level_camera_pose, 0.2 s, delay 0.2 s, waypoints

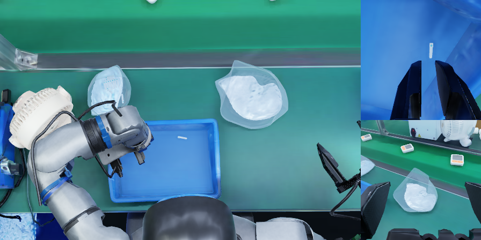R 283 703 107, -47 28 84, 88 5 47, 82. L -90 922 129, 1 100 0, -43 0 90, 14. Camera 971, 0 98 19, 100 0 0
R571676277453528584588505547082 L477731282501600500457500590014

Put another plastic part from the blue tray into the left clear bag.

L476734282500600500456500590015
